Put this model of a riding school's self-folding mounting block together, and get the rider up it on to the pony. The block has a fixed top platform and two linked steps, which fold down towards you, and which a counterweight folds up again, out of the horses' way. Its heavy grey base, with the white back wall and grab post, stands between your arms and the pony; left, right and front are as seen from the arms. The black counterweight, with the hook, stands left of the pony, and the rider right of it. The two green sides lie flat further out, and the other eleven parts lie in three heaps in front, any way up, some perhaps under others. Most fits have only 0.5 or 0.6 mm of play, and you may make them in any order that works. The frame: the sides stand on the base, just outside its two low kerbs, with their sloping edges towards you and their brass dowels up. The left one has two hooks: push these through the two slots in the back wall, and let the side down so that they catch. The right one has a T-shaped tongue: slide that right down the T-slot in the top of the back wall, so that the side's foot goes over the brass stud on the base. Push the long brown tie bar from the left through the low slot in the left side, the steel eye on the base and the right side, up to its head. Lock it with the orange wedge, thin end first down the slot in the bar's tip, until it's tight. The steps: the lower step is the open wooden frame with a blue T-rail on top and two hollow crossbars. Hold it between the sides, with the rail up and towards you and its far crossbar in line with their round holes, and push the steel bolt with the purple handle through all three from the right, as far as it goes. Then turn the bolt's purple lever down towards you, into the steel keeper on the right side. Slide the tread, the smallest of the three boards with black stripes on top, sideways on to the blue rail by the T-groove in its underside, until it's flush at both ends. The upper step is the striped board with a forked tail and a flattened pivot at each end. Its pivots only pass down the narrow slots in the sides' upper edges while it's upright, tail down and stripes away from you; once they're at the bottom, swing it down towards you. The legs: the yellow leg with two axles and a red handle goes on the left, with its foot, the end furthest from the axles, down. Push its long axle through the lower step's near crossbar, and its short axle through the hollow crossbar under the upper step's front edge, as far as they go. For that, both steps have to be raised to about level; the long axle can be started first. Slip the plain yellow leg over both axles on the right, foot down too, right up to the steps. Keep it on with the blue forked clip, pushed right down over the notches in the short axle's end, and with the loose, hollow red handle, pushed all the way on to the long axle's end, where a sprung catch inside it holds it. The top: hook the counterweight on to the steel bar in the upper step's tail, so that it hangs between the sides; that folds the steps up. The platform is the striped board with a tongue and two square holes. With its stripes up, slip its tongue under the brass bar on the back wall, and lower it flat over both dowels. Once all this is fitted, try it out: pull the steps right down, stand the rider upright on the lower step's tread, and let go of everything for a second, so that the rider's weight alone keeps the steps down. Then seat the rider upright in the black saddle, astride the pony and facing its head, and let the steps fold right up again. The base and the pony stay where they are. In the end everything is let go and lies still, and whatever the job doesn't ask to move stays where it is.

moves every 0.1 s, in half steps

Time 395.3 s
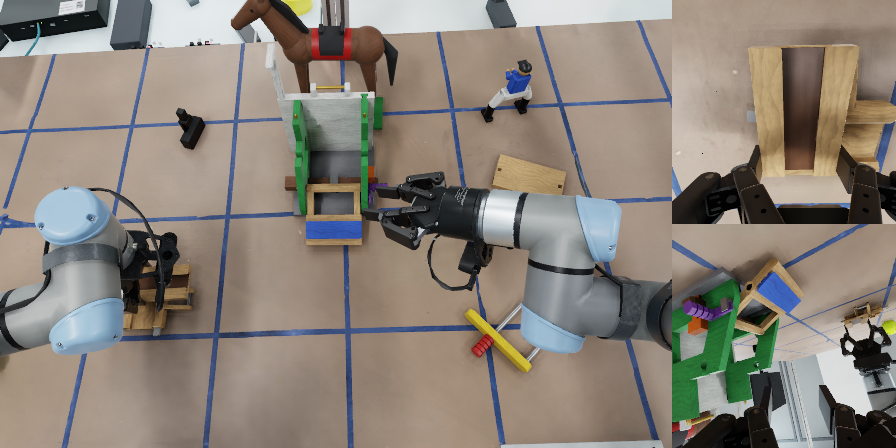C565 R509652330415539534456481412045 L403691308483599499501500400064

R492490498532488491500
R488486495546484488500
R485482494557480484500
R482476492572476480500
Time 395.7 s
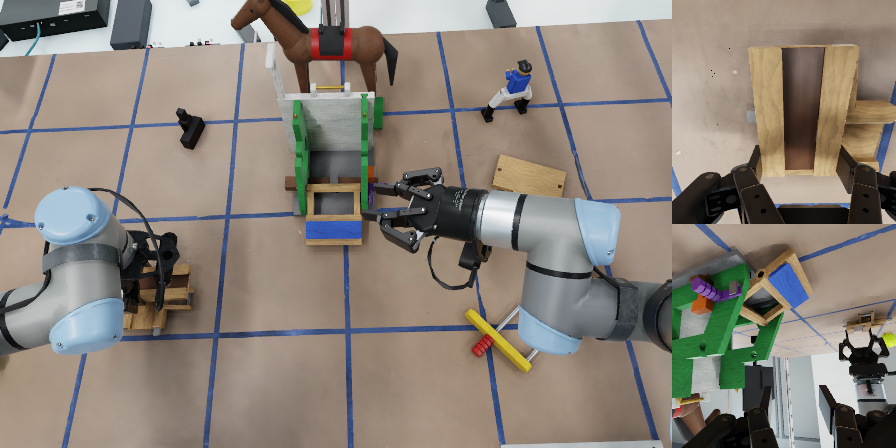C565 R508650330414537536461499408045 L403691308483599499501500400064

R478472489583472476500
R474468487593470473500
R472466483602468470500
R472462479610466468500
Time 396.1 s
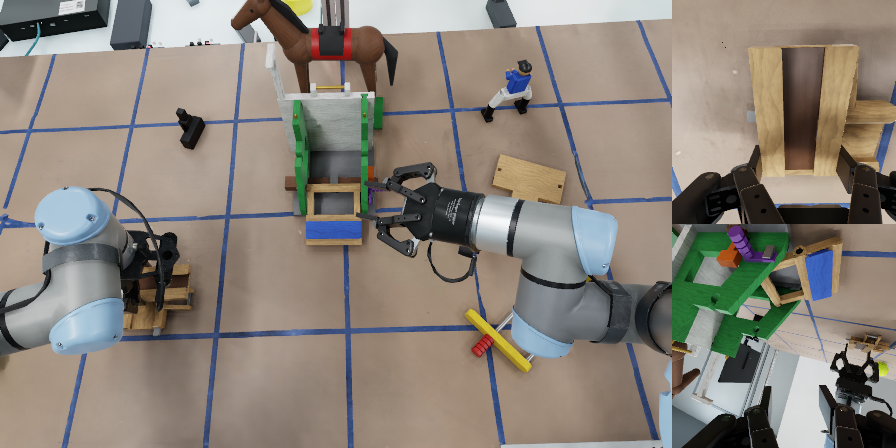C565 R505647329414533538474537411045 L403691308483599499501500400064

R470460476617466464500
R469458469623466462500
R469458465627466460500
R468458460631468460500
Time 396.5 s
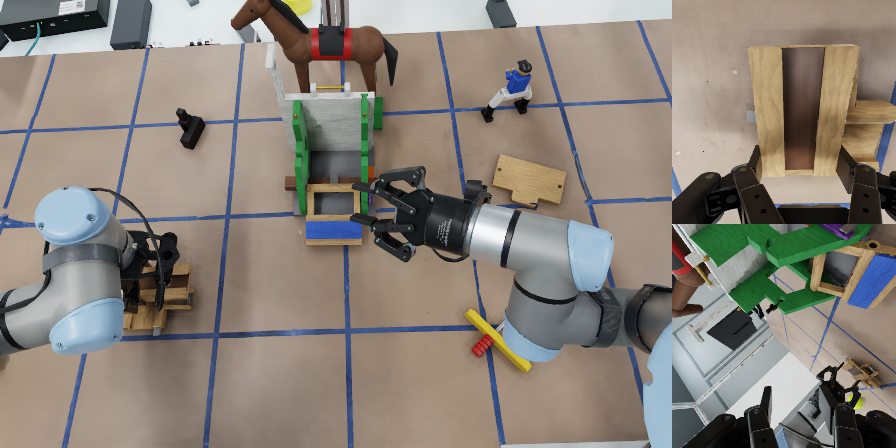C565 R502642325412526541495578438045 L403691308483599499501500400064

R468458456631470460500
R469458453631472460500
R470460450630474461500
R470462448627476460500
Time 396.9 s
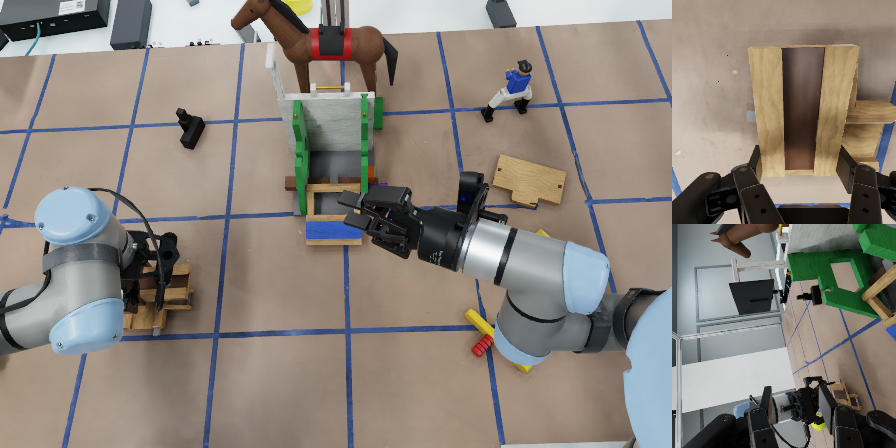C565 R498636320411518542514598489045 L403691308483599499501500400064

R472464447623478462500
R474466446618480465500
R475470448612484467500
R478472448602486470500
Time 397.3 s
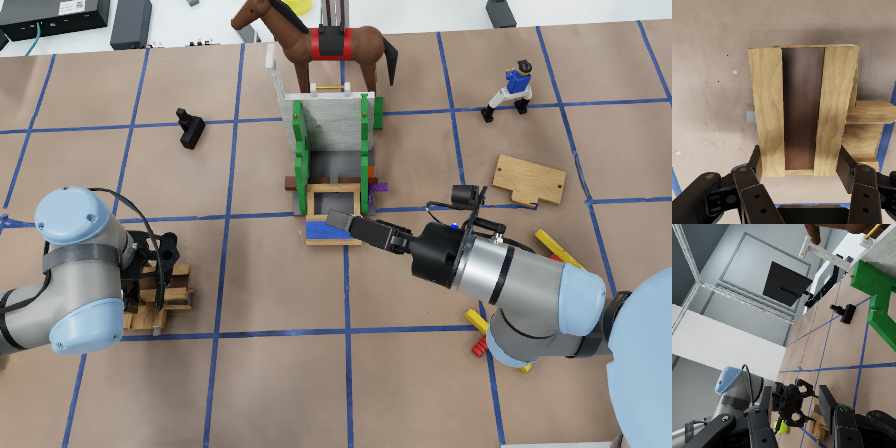C565 R495632314410510542528588538045 L403691308483599499501500400064

R480476452593488473500
R483480457581490477500
R486484462570492481500
R489488469556494485500
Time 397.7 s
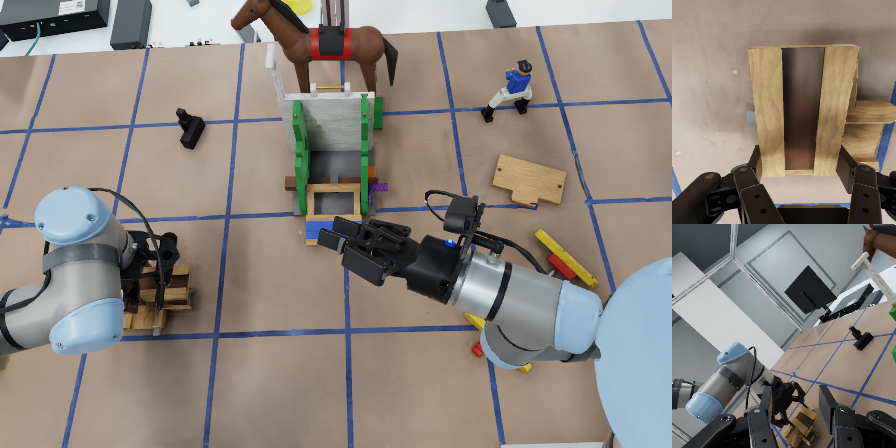C565 R493629309409505540533566567045 L403691308483599499501500400064

R492492477540496489500
R496496484526498492500
R497498490514498497500
R499500494508500498500
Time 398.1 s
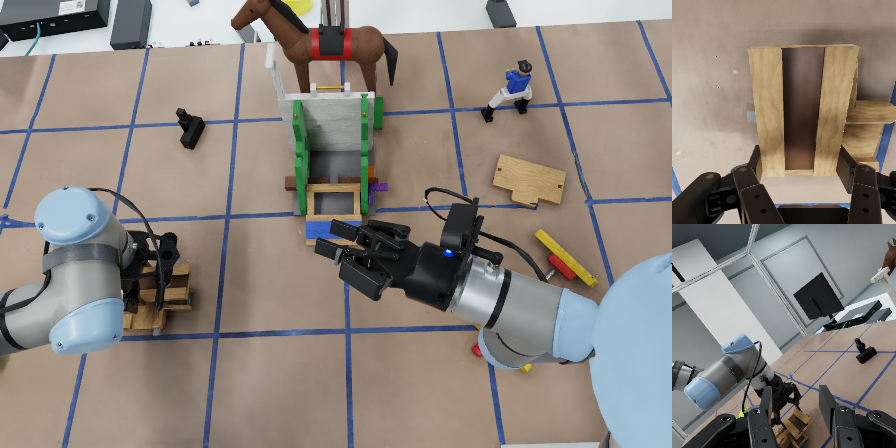C565 R492628307408503540535556576045 L403691308483599499501500400064

hold
hold
hold
L500488500
L500476500
